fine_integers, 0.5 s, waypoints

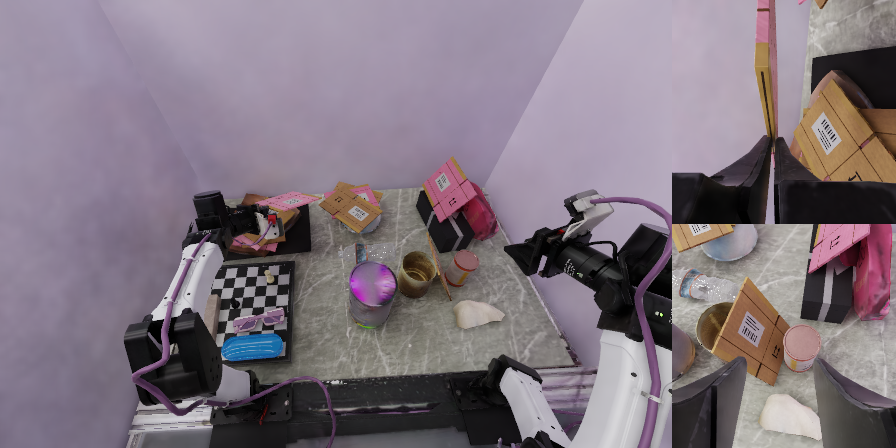R 220 -313 347, 90 26 -34, 28 -96 0, 48. L 452 266 248, 68 -63 -37, -53 -8 -84, 4. Camera -82 72 826, 63 -1 -78, -5 -100 -3
22024,-31290,34690,-24262,-3468,-16994,4761,45163,26648,24778,-14283,19709,-16173,425

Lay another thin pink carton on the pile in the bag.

22036,-31284,34673,-24259,-3456,-16973,4770,49813,32555,19539,-12135,18428,-13273,0
